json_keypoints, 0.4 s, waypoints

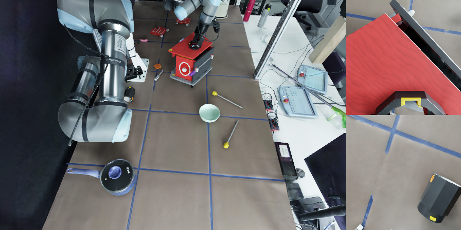R 92 -269 162, 5 21 -98, -94 -33 -12, 86. L 482 -17 271, -25 -3 -97, 14 -99 0, 83. Camera 404 -1125 1024, -3 57 -82, 100 7 1
{"right": {"points": [85.7, -294.0, 279.1, 141.7, -251.4, 168.5, 42.6, -285.9, 155.5]}, "left": {"points": [512.7, -13.0, 386.6, 489.6, -67.8, 270.5, 475.0, 33.8, 270.8]}}

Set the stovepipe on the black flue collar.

{"right": {"points": [50.5, -242.6, 226.4, 100.4, -267.9, 107.9, -4.8, -260.5, 108.9]}, "left": {"points": [513.1, -13.1, 387.9, 487.2, -47.8, 271.8, 478.3, 13.3, 272.0]}}
